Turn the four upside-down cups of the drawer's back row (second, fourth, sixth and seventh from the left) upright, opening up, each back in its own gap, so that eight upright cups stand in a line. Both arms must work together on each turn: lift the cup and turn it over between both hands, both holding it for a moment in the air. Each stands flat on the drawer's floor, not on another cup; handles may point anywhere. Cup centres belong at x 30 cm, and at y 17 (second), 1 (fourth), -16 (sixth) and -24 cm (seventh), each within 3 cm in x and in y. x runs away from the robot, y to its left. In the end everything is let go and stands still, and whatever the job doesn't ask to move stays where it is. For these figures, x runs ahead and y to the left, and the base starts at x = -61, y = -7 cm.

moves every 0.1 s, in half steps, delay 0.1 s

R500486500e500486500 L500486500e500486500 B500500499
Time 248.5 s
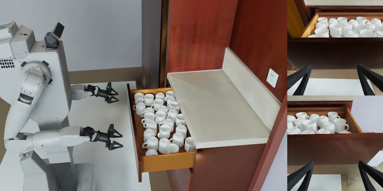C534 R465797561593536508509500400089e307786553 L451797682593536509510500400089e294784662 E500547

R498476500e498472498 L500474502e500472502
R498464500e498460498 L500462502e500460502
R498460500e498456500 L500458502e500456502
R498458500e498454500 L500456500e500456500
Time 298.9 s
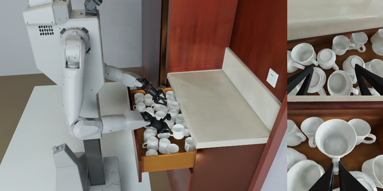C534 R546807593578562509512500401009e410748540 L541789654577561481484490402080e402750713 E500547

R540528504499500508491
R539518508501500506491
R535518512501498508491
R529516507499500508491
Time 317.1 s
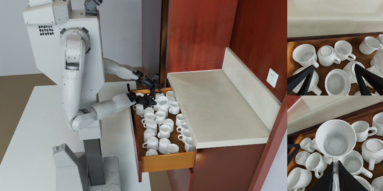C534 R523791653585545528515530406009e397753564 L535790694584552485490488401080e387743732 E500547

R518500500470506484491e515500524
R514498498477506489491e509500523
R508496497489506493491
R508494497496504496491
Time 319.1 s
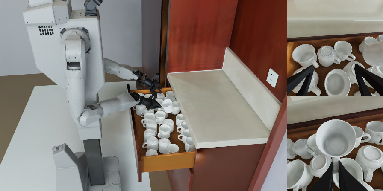C534 R534799655589545510503516401009e405755577 L536790694584552485490488401080e387743732 E500547

R519512508502504502491
R534534506502510504491
R540538501499512506491
R533530510499508508491
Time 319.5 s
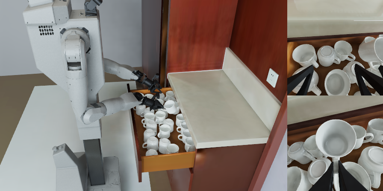C534 R539805655588546505498516401009e410754582 L536790694584552485490488401080e387743732 E500547

R525522509497502512491
R520526504492496515491
R520516498490492515491
R519508494490492515491
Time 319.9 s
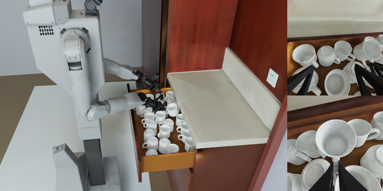C534 R542810657584555505499511401009e416754587 L536790694584552485490488401080e387743732 E500547

R519502496492490515491
R517502496492486515491
R517502496492484515491
R519500492490486513491
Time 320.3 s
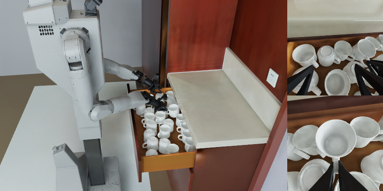C534 R545811657575565509508505400009e422753585 L536790694584552485490488401080e387743732 E500547

R521502494492486513491
R523506497492484513491
R523512495495486511491
R523512495497488508491
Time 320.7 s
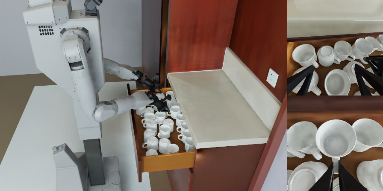C534 R549813656570571512516501401009e428753583 L536790694584552485490488401080e387743732 E500547

R519512494497490508491
R510506497497494506491
R508506497
R506508499500496502491
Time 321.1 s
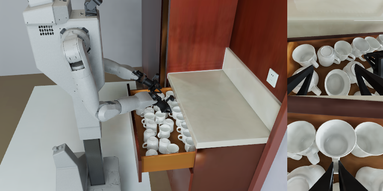C534 R553814655567573514520500402009e433752582 L535790694584552485490488401080e387743732 E500547

R506512499500494502491e520494486
R510510499500494502491
R515506496
R509502491
